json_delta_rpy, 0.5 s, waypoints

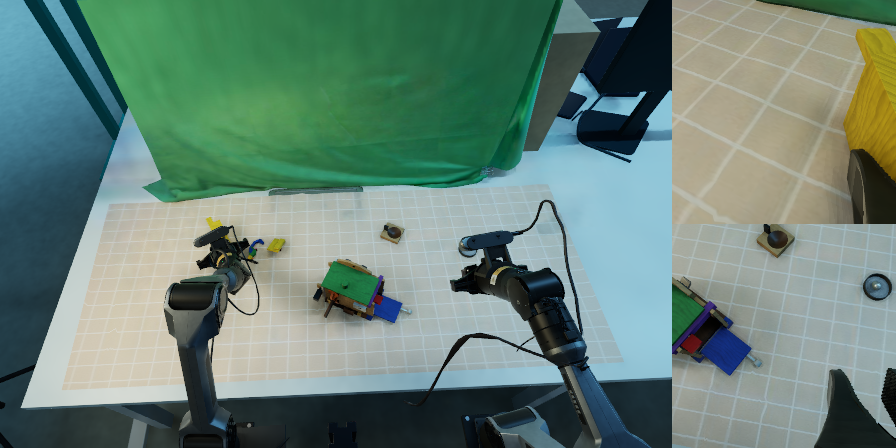R 271 -239 267, 56 11 -82, 20 -98 1, 24. L 510 375 23, 76 42 -50, 49 -87 0, 3. Camera -112 33 1027, 56 0 -83, -2 -100 -2

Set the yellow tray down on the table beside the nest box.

{"right": {"position": {"x": 16.0, "y": 70.9, "z": 23.8}, "rotation": {"roll": 13.7, "pitch": 0.6, "yaw": 0.8}, "grip": 0.81}, "left": {"position": {"x": -0.8, "y": -14.0, "z": 45.0}, "rotation": {"roll": -0.9, "pitch": -1.6, "yaw": -0.6}, "grip": 0.00}}
